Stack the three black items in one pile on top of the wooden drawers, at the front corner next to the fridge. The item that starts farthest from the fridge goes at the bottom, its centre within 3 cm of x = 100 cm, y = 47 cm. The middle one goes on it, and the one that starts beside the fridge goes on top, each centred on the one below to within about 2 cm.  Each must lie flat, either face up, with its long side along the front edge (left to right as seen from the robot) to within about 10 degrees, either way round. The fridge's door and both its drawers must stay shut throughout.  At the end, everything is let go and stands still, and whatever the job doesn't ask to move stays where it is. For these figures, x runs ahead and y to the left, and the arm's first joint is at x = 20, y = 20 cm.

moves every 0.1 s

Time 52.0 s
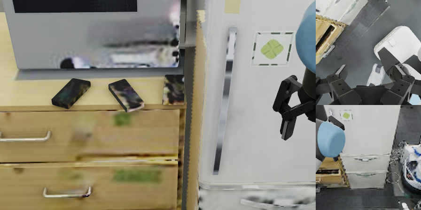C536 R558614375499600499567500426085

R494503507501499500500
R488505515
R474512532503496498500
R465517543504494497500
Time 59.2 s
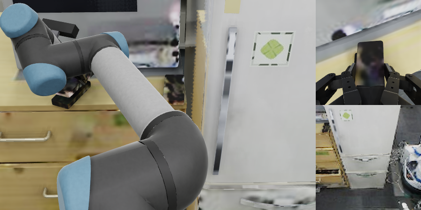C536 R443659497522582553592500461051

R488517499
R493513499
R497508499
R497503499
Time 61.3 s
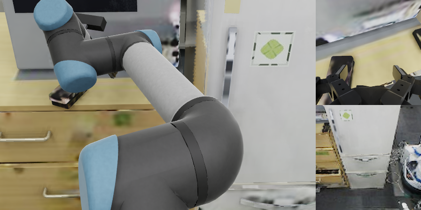C536 R463653496518582554595500470085

R573495498500489501500
R573496497500489500500
R569496497501490500500
R566497497501492500500
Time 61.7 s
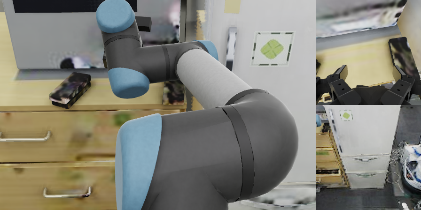C536 R488654495510582556598500483085

R556497498501495500500
R548496498500496500500
R533496498
R525496498
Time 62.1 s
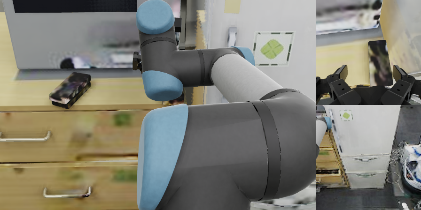C536 R504654494507582556599500488085

R513496499
R507496500
R502496500
R502496500
R502496500
R502496500
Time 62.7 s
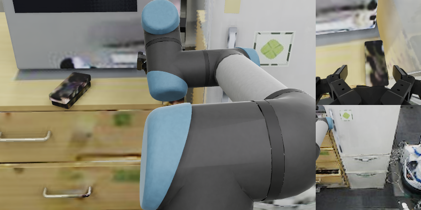C536 R506654494507582556599500487085

R502497500
R502498500
hold
hold
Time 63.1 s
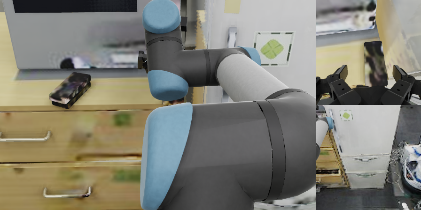C536 R506653494507582557599500487085

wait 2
R502505504
R504511509
R506522515
R507530518
R506531515
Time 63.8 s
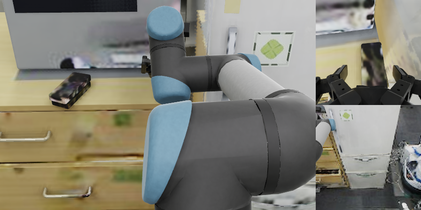C536 R508660498507582557599500487085

R503527510
R501520506
R500519504
R500513502
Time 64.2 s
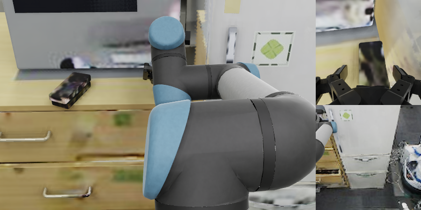C536 R509666501507582557599500487085

R500509501
R500505501
R500505501
R500503501
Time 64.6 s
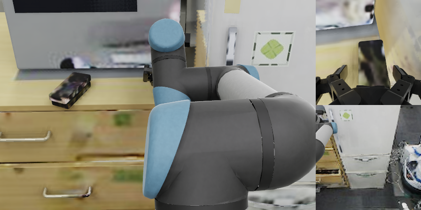C536 R509667501507582557599500487085

hold
hold
hold
hold
R500500500500500500460
